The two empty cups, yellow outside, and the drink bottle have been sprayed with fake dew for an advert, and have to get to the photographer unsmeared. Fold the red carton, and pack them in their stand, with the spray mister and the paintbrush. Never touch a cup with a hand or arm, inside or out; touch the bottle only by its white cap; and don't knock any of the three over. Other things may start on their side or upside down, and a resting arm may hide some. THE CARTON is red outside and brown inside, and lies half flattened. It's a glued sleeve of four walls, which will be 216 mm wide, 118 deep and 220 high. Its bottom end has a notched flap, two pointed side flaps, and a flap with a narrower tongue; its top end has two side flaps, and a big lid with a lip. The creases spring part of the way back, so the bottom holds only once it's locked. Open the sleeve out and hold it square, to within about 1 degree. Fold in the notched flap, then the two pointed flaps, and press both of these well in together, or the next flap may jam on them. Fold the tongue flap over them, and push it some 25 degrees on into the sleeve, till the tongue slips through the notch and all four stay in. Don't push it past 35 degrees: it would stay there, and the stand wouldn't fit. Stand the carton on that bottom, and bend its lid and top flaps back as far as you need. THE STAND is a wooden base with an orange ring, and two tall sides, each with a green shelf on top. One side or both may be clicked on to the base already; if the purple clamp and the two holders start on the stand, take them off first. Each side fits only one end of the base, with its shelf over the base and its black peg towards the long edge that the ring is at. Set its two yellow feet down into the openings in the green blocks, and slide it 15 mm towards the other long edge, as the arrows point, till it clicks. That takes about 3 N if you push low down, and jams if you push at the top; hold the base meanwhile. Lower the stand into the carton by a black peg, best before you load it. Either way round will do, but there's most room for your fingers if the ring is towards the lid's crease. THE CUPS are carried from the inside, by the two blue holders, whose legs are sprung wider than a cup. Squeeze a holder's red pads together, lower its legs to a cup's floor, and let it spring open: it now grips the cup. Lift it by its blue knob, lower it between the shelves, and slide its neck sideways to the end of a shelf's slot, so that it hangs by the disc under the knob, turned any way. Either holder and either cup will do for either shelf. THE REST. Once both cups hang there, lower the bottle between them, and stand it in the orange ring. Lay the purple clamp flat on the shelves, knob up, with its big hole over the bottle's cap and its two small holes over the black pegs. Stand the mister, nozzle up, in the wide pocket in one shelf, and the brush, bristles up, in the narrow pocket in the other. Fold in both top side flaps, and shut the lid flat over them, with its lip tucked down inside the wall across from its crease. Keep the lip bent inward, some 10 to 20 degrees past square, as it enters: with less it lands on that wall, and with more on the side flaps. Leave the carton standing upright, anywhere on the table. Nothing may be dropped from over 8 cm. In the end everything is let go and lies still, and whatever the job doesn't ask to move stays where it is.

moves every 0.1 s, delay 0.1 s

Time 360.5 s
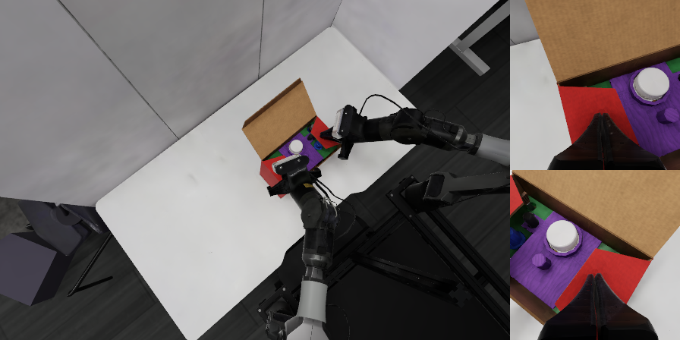C579 R550675312437576516526501597000 L522676289477577560593500536000

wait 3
R501497499 L501496499500501500500
R501493499 L501491498
R502484496501499501500 L498483499500504499500
R503476494501498504500 L495475500500506498500
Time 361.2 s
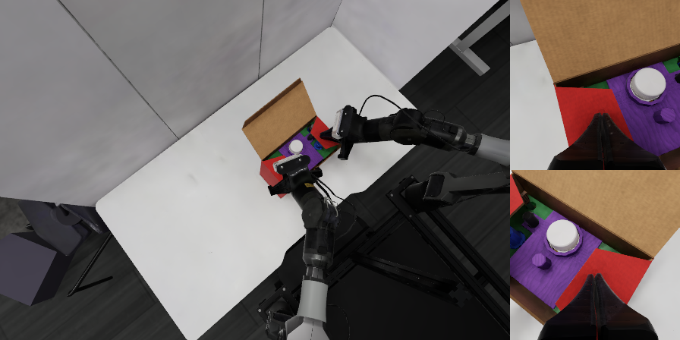C579 R550675312438577516526501597000 L523675289478577561594500534000

R501472491501498510500 L486471504502509497500
R499468489502497515500 L478470507504511497500
R495472484502497519500 L475472512505513496500
R493477482503497522500 L477472516507514496500
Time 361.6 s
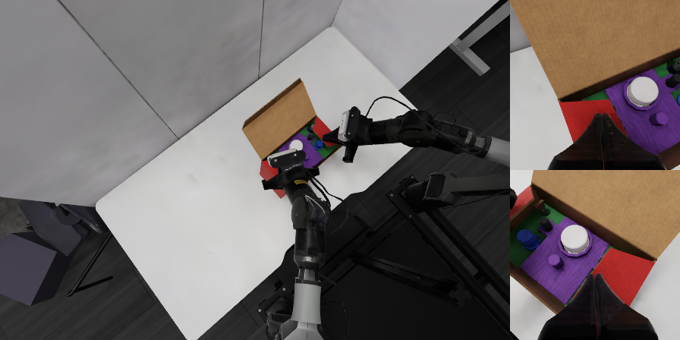C579 R551671309434574515524502597000 L521671291486578562597497526000

R491483479503498523500 L477473518509513496500
R490486478504499524500 L477477518509513496500
R491489478504501523500 L474477516510513497500
R493491478505503523500 L473475514511513498500
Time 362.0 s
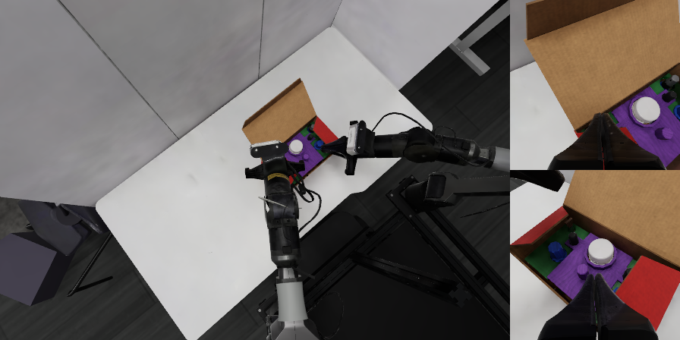C579 R548670300418556513519506598000 L512664297502573568599489509000

R497493479506505521500 L472473510512514500500
R500493479506506519500 L473473507512514500500
R504492480506508516500 L474475505512516500500
R508491481507510515500 L475478506512517499500
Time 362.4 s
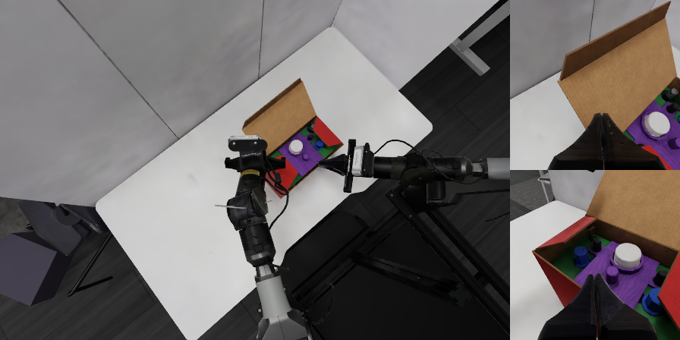C579 R547673290410539517520505598000 L503658302513565575599487494000

R511491483507510513500 L475482511513519498500
R512492485506510512500 L476485515515519497500
R510493490505508508500 L477490518517519496500
R508494494504507506500 L478494519518518496500
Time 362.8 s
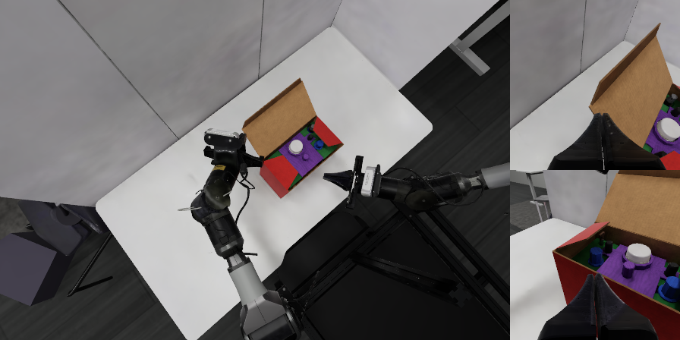C579 R550672281407526526527501596000 L493655307530553579595485474000

R505494499502505504500 L483499518518517496500
R502494503501503503500 L488503517519516496500
R501495504 L497509514519515497500
R500495504 L505514513520515498500
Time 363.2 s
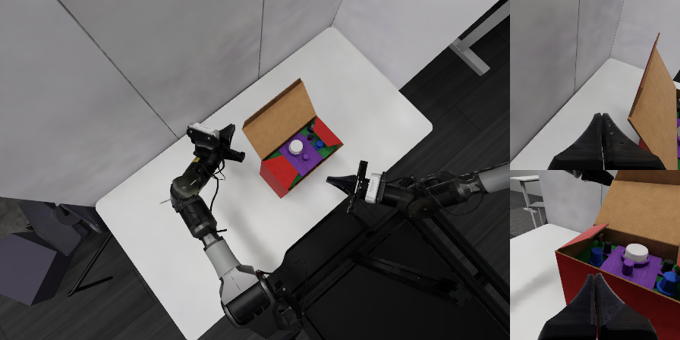C579 R551672280407523530531500595000 L487660315545537581589486457000

R500495503 L513517510519513500500
R499494503 L520519507517511500500
R499494503 L524518503513509501500
R499495502 L528514501511508501500
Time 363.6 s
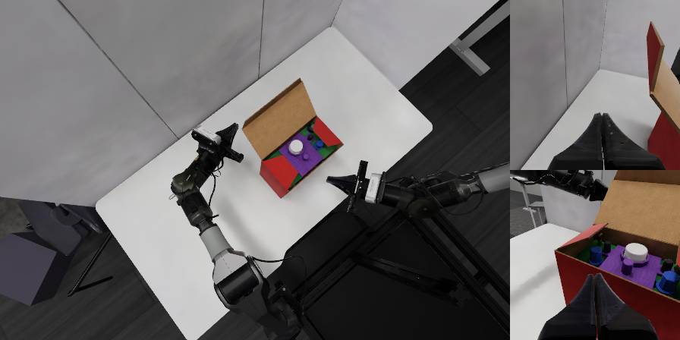C579 R552672280408523531531500595000 L488669319554525581584492447000

R499495501 L525504497508506501500
R499496501 L521495494507505501500
R499496501 L518481489505503500500
R500497501 L516467485505502500500
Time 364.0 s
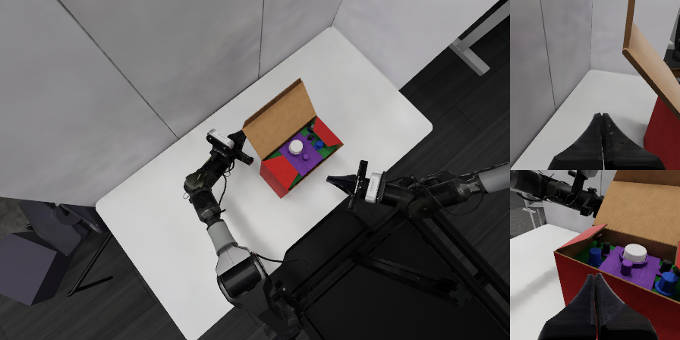C579 R552672280408522531532500595000 L497677319559521578580495441000

R500498500 L518457480505502500500
L519454477505501500500
L514465483504501500500
L515471483502501500500
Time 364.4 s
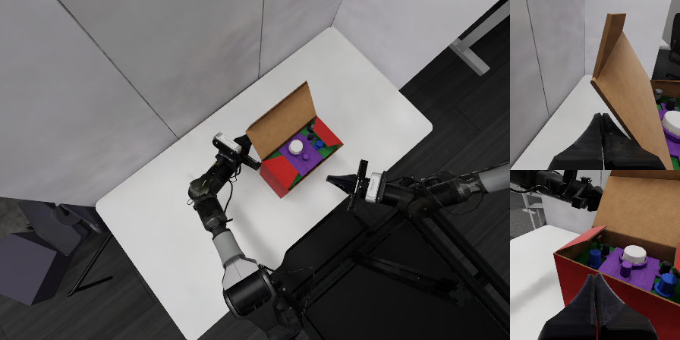C579 R551671280407522531532500595000 L502668313559520578580497440000

L515476482501501501500
L517478480500501501500
L514480484
L513483486499502502500
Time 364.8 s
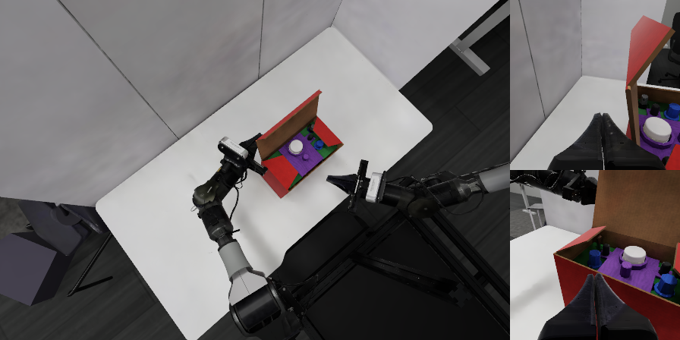C579 R551671280407522531532500595000 L506664309559522578580497440000

L512486487498502503500
L512487487498502504500
L511487488498502504500
L511488489498502503500
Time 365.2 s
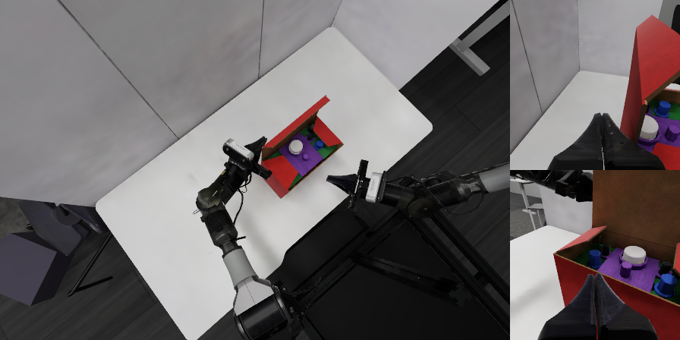C579 R551671280407522531532500595000 L508662306558527577580497440000

L511488489498502503500
L511488489499502502500
L510489490500502502500
L508489492
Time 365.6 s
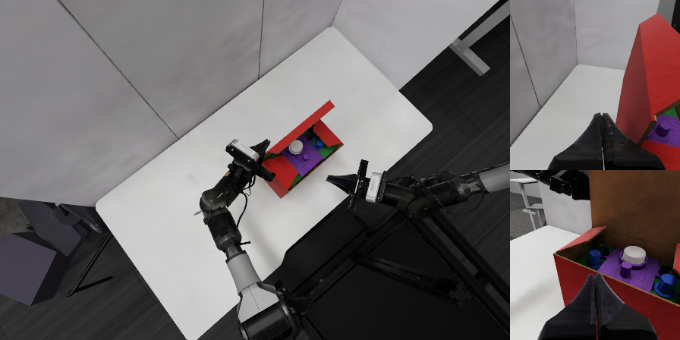C579 R551671280407522531532500595000 L510662304557533575580498440000

L506489494
L506489495
L506489495
L506489495
